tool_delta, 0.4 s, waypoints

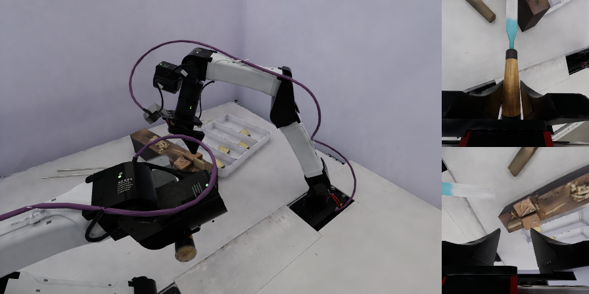R -98 437 597, -29 93 -23, -36 11 92, 66. L -85 439 316, -5 68 73, 93 -24 28, 33. Camera 633, 0 60 80, 100 0 0

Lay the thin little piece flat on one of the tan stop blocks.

R476499510506486445501 L484487495504492503467
